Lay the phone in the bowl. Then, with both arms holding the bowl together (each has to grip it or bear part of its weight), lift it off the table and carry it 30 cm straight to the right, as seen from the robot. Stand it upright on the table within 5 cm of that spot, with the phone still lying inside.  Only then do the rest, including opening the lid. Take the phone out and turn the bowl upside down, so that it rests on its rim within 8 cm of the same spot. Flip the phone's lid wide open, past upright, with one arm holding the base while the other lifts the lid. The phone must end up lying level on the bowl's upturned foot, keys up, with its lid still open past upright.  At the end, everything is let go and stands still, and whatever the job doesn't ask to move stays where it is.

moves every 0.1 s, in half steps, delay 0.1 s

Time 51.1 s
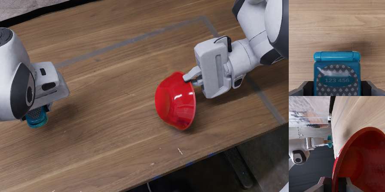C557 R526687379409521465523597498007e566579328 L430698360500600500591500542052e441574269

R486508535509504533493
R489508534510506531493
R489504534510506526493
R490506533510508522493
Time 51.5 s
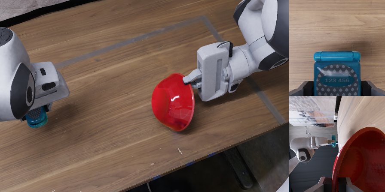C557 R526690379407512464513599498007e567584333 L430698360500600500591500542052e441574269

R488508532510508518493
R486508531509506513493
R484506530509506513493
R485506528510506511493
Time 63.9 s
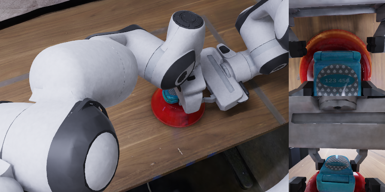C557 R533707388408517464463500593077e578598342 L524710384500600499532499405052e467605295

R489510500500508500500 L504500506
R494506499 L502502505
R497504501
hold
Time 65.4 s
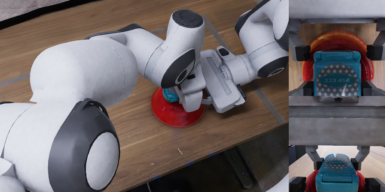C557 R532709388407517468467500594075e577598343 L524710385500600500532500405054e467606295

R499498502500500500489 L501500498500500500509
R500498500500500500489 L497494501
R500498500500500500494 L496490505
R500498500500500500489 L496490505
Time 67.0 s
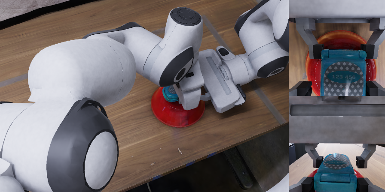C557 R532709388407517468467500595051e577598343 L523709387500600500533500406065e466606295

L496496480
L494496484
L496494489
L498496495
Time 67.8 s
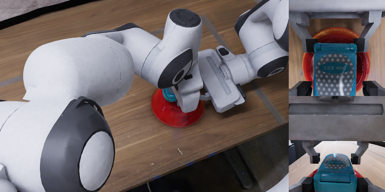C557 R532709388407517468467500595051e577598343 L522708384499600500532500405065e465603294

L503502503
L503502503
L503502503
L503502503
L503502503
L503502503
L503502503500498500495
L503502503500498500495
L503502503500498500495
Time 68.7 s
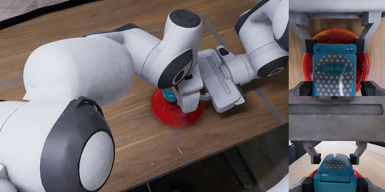C557 R532709388407517468467500594051e577598343 L522708384500600500532500405058e465603294

L504502502500498500495
L504502502500498500495
L504504500498498499495
L504504500498498499495
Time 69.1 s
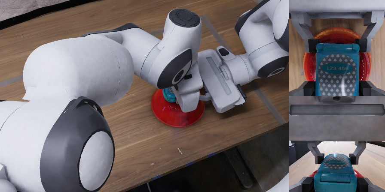C557 R532709388407517468467500594051e577598343 L522708384500600500532500405051e465603294

L504504500498498499495
L504504500498498499508
L504504500
L504504500
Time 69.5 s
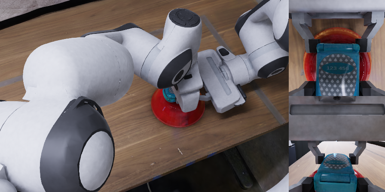C557 R532709388407517468467500594051e577598343 L522708384500600500532500405051e465603294

L504504500
L504504500
hold
hold
hold
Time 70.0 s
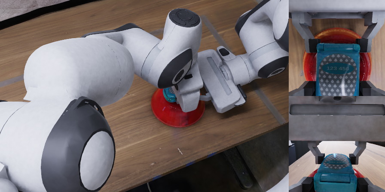C557 R532709388407517468467500595051e577598342 L522708384500600500533500405051e465603294

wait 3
L503496499
L502490501
L507474503
L514460504
L522446505
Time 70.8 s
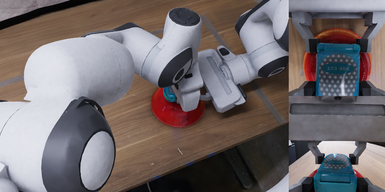C557 R532709388407517468467500595051e577598342 L522708385500600499533499406051e466604294

R498504499 L532432508
R497508497 L543428511
R498512495 L556424512
R496516494 L568428515505502498500
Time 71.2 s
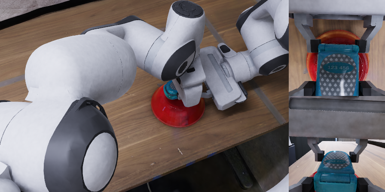C557 R532707389407517468468499595051e577597342 L523704386498600497534498406051e467604294

R493516490 L576432517506502496500
R489516491 L579448518506502496500
R484514491 L575466519506502496500
R485514493 L563486515
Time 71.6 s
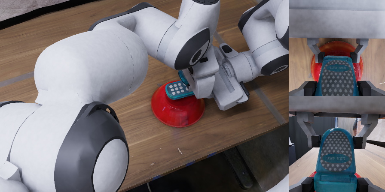C557 R534707389407518468468499595051e578596342 L531696387498600498533499406051e470604293

R486512496 L547502513
R489512500 L532510512
R492510503 L524512511
R494506504 L520512509
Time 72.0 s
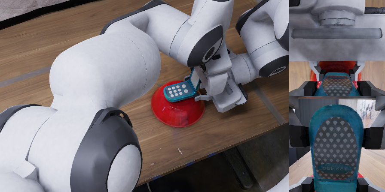C557 R532708388407518468467500594051e577597342 L538696389500600499533499406051e474608294

R498504505 L516508509
R499502506 L512506508
R503502508 L510506507
R503500508 L506502507
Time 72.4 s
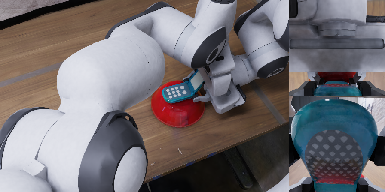C557 R531709387407517467467500594051e577597342 L540698390501600499534498406051e476611295

R503500508 L502498505
R503500508 L498496504
R503500508 L497496503
R502500505 L496494500
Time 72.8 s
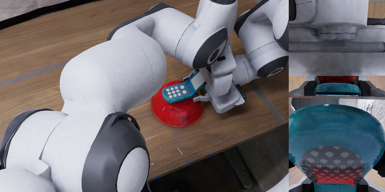C557 R531709387407517467467500594051e577597342 L541699390501600499534498406051e477612295

R502500505 L496494500
R503500503 L496494500
R503500503 L496494498
L495494498
L495496498
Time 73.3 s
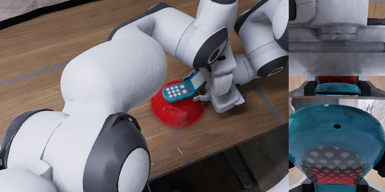C557 R531709388407517467467500594051e577598342 L541699391501600499534499406050e477613295

L495496498
L495496498
L495494498
L495494498
L495494498
L495496498
R501502503501500498527 L495496498499502502528
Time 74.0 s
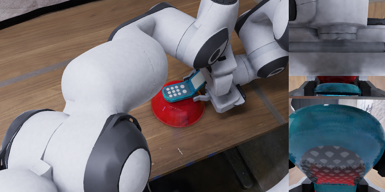C557 R531709388407517468467500594051e577598342 L542699391501600499533499406050e477613295

R501502503501500498527 L495496498499502502528
R503502497499498497520 L493494501502500501519
R503506488 L490492508
R503508484 L486492511
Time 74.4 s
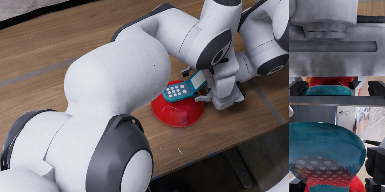C557 R531708390406517469468500595078e577598343 L543699389499600498532498405079e478613295

R503506484 L487494509
R502504486 L488496508
R504502486 L494500504
R503498488
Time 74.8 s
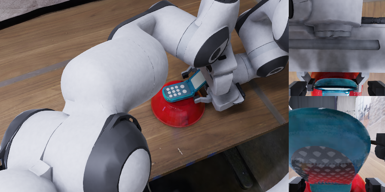C557 R531709390406516469468501595078e577599343 L541698390500600499533499406078e477612295

R512498492 L502486496
R521498498 L502470495
R535496505 L500438496
R549496513 L498416495
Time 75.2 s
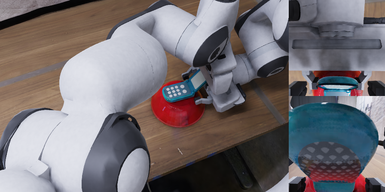C557 R532709389407517467467501594078e578599343 L541696391500600501533501406078e477611294

R553494518 L497410492
R557488524 L481414483
R556486526 L470430475494500499500
R552486526 L462446472493500497500
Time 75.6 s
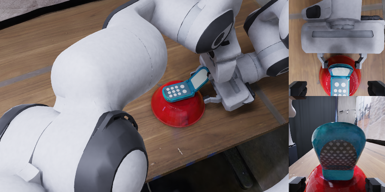C557 R539709390407518468468501595078e580599342 L540683392498600503533504406078e476605292

R545488522 L463458470491500496500
R533492519 L473470472491502496500
R538484522 L468470468492502494500
R547476523 L463466466492502494500
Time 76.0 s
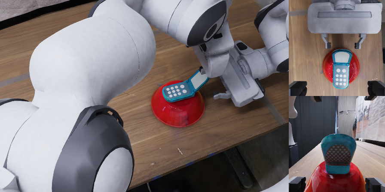C557 R545707392407518469468500595078e583599342 L533677390497600503534504406078e471598290

R538480522 L472474470491502491500
R529486518 L485480476493504492500
R517492512 L499488482493504490500
R507496508 L511496485493504490500
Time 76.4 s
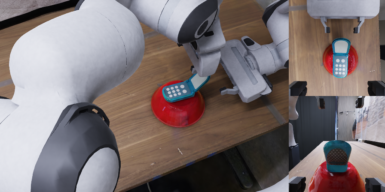C557 R550704394407518469468500595078e585599341 L527673388496600502534504406078e468593287

R504498506 L515500487493502490500
R504500506 L515500491493502490500
R504502506 L510498493495502491500
R503502503 L505496498498502495500
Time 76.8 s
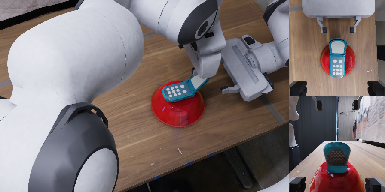C557 R550703394407517468467500594078e585599342 L529673386498600501533501406078e468592287

hold
hold
hold
hold
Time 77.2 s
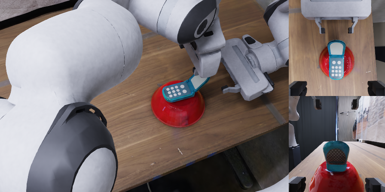C557 R551704395407517467467501594078e585600342 L529673386500600500533500405078e468592287

hold
hold
hold
hold
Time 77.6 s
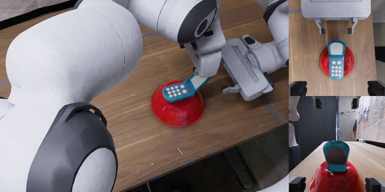C557 R551704395407517467467501594078e585600342 L529673386500600500533500405078e468592287

hold
hold
hold
hold
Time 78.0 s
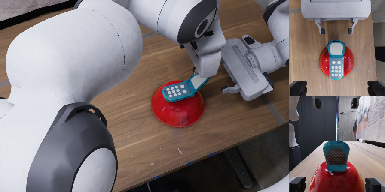C557 R551704395407517467467501594078e585600342 L529673386500600500533500405078e468592287

hold
hold
hold
hold
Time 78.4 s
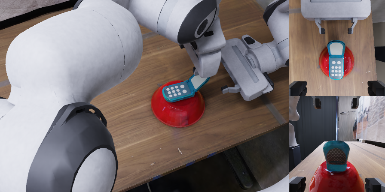C557 R551704395407517467467501594078e585600342 L529673386500600500533500405078e468592287

done
